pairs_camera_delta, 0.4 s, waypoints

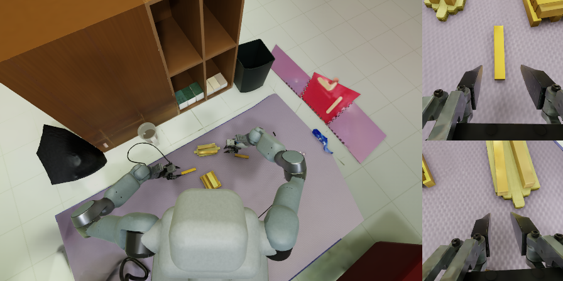R 90 66 1513, -57 31 76, -4 -94 35, 26. L -197 198 1462, 61 8 78, 32 89 -34, 46. Camera 1505, -1 -35 -94

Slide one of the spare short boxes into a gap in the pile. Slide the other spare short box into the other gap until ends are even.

R: position x=+57 y=+12 z=-7 rotation rx=+0.0 ry=+0.0 rz=+4.9 grip=+9 | L: position x=+1 y=+0 z=+0 rotation rx=+0.1 ry=-0.3 rz=+0.3 grip=-1
